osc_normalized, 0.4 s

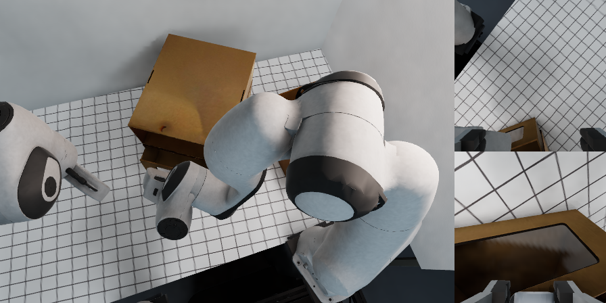R 365 40 126, 65 -15 -75, 56 77 32, 35. L 377 239 353, 0 0 -100, 84 54 0, 78. Camera 73 -4 998, 33 -14 -93, -38 -93 0

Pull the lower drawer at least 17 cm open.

[-0.245, 0.180, 0.007, 0.110, 0.142, 0.059, 0.31, 0.000, 0.000, 0.000, 0.000, 0.000, 0.000, -1.00]
